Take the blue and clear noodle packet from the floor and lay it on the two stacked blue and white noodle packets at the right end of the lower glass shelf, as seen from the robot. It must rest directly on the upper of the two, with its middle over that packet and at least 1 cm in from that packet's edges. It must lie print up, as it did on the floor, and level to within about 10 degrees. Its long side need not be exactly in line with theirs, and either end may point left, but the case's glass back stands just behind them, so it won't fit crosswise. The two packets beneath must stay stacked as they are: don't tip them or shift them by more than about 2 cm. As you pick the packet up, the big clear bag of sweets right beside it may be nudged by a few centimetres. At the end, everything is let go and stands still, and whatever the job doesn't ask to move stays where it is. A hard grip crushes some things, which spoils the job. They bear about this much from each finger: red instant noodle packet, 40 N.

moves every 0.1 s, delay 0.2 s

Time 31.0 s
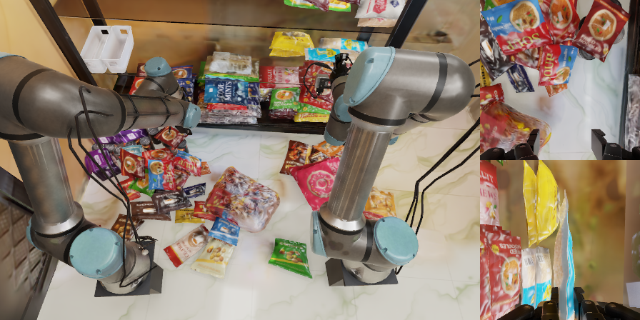C560 R593684470512524596502403524020 L455736428521598498509500600060

R504501507
R502501504
R501500502
hold
hold
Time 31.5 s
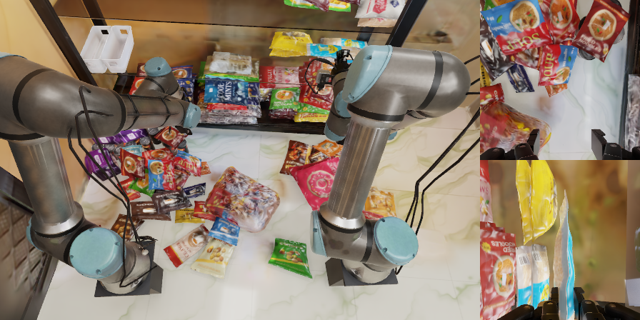C560 R595685476513523596503403523020 L455736429521598498509500600060

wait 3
R503501506
R505502513501500500490
R510505529502500500490
R514507542503500500490
R518510553504500500490
R521512560505500500490
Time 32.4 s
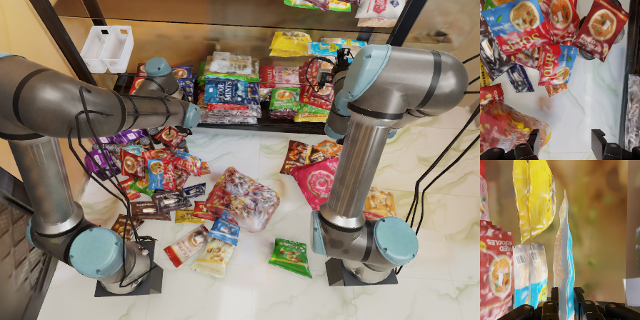C560 R597685480513522597503402521020 L455736429521598498509500600060

R522514561505500500490
R523516561505500500490
R523520556504500499490
R522523552503500499490
R518527540
